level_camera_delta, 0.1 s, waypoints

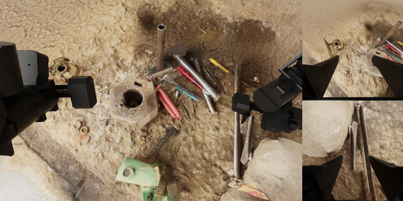R 322 526 153, -5 95 -30, -94 6 33, 65. L -207 349 200, 0 69 72, 100 -2 2, 86. Camera 592, -1 91 41, 100 1 0

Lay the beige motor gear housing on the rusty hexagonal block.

R501500500500500500501 L461520540499485500500
